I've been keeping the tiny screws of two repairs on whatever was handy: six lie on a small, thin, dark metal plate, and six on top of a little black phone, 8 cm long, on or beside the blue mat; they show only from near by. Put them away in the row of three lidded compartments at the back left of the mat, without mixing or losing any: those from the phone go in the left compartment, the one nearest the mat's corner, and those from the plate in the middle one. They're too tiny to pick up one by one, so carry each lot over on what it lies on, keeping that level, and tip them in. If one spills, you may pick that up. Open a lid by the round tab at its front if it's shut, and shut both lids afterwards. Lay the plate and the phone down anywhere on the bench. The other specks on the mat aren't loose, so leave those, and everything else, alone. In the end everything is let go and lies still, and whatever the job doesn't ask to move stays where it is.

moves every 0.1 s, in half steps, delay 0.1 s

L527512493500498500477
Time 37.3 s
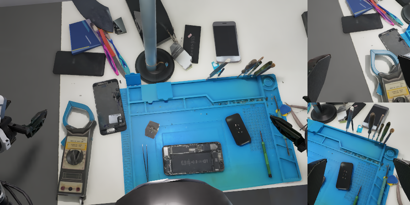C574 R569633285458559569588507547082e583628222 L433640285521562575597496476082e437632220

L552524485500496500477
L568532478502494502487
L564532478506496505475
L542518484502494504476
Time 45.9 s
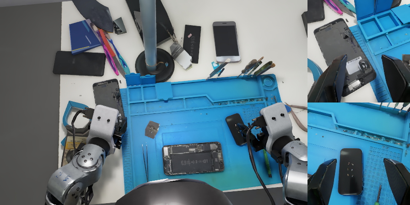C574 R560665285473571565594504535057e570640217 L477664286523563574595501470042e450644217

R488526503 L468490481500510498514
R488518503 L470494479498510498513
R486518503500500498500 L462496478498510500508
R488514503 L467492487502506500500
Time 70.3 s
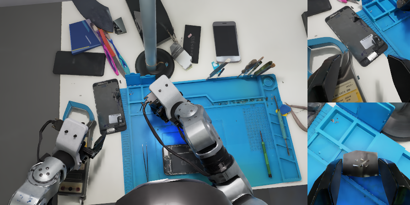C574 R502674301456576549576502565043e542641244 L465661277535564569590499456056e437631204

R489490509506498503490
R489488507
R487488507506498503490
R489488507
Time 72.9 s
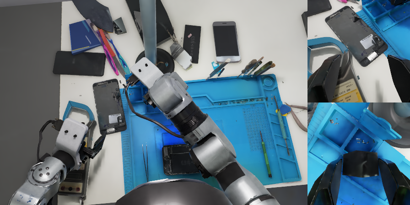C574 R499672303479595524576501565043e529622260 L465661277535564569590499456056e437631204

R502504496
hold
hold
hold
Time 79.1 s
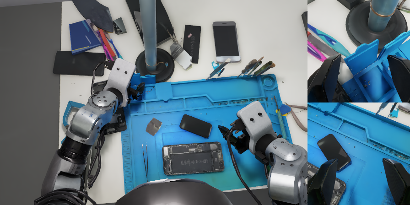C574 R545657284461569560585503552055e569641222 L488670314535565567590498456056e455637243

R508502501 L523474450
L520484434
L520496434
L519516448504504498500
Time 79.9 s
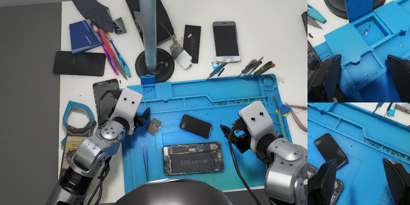C574 R546657284462570561586502551055e568641222 L491675298534565568590500456056e454644230

L506508497e509506495
L513486507e517504512
L518466518
Re488508499 L526448527
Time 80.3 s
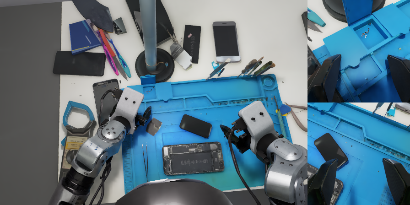C574 R546657284462570561586502551055e568641222 L493674300534565568589500455056e455644232

Re486508501 L527438531
L521462536
L510484543
L501502550
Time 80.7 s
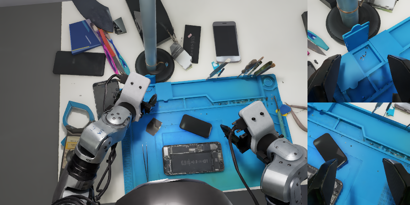C574 R547657284462570561586502551055e567642222 L495666306534565568589500455056e459642239

L501502554
L510502541
L524500526
L533496511
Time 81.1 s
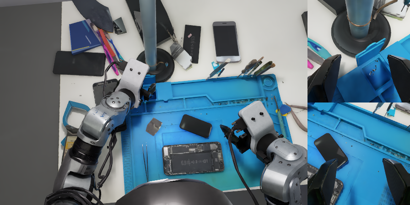C574 R546657284462570561586502551055e567642222 L495668313534566567589499455056e460639244

L534492503
L528490477
L523490454
L520498442
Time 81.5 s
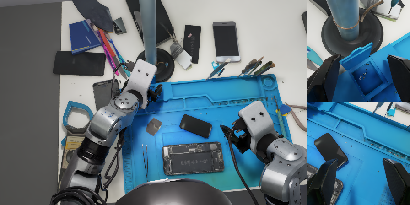C574 R546657284462570561586502551055e567642222 L499668311533566567590500456056e463640244

L521502450504504498500
Re490506499 L520502464504504496500
Re490506499 L519508474504504498500
L518510482504504498500
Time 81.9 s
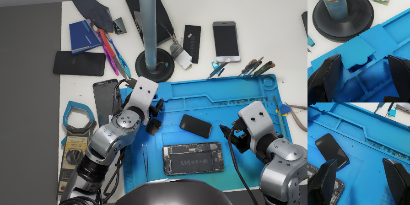C574 R546657284462570561586503551055e566642222 L500671302533566567590500456056e462644237

L515512487
L511508493
L509506495
L508502497
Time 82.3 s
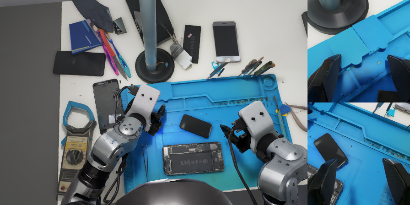C574 R546657284462570561586502551055e565643223 L501674300534566567590500455056e462646234

L508504497
L510508497
L508512497
L508508497
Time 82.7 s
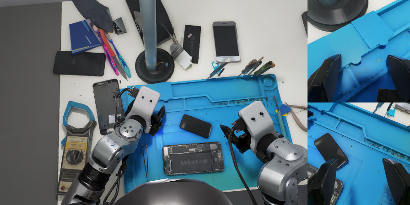C574 R546657284462570561586502551055e565643223 L501675300534565568590500456056e461646233

L508506497
L507506495
L507506495
L507506495
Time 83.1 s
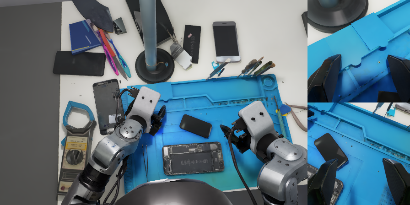C574 R546657284462570561586502551055e565643223 L501675300534564569590500456056e461646232

L507506495
L507506495
L507506495
L507506495
L499476468
L491446443
L489418425
L493404427
L497436449
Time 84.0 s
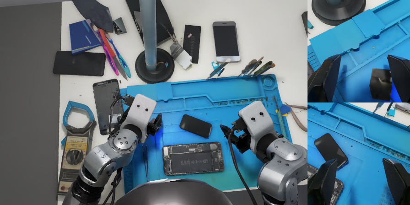C574 R546657284462570561586502551055e565643223 L498667291533565568590501456056e461647229

L501470474
L501496490
L509498493
L509498495
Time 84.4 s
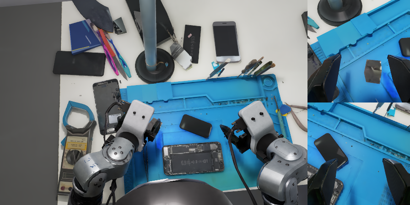C574 R546657284462570561586502551055e565643223 L497661287533565569590501456056e464648228

L511498495
L508500497
L506500497
L506500499
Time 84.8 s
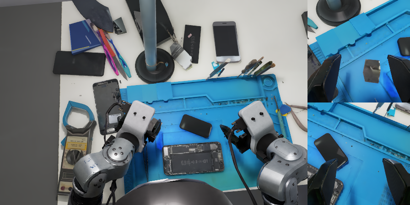C574 R546657284462570561586502551055e565643223 L498661286534565568589501455056e464648228

hold
hold
hold
hold
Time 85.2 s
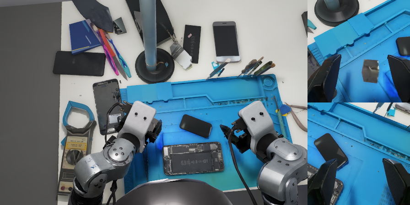C574 R546657284462570561586502551055e565643223 L498661286534565568589501454056e464648228

hold
hold
hold
hold
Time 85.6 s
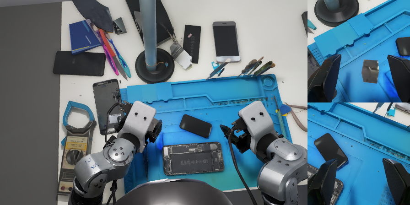C574 R546657284462570561586502551055e565643223 L499661286534565568589501454056e464648228

hold
hold
hold
hold
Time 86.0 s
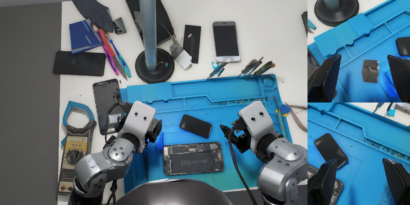C574 R546657284462570561586502551055e565643223 L499661286534565568589501454056e464648228

hold
hold
hold
hold
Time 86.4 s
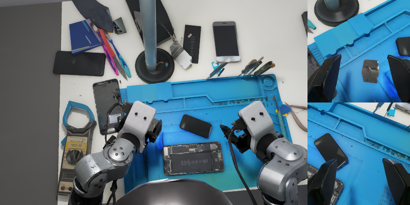C574 R546657284462570561586502551055e565643223 L499661286534565568589501454056e464648228

done
